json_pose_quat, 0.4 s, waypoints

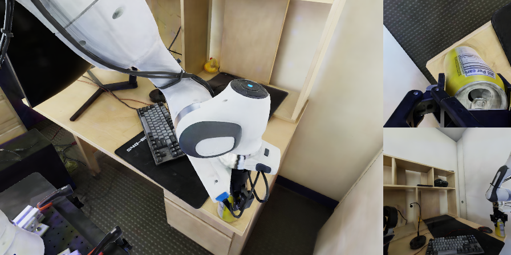R 429 -352 85, 0 0 -100, 53 85 0, 65. Camera 88 -469 629, 62 45 -64, 58 -81 0
{"arm": {"position": [0.429, -0.352, 0.085], "rotation": [0.003, 0.278, 0.961, -0.001], "gripper": 0.065}}

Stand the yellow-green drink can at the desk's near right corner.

{"arm": {"position": [0.432, -0.352, 0.078], "rotation": [-0.002, 0.276, 0.961, -0.001], "gripper": 0.064}}
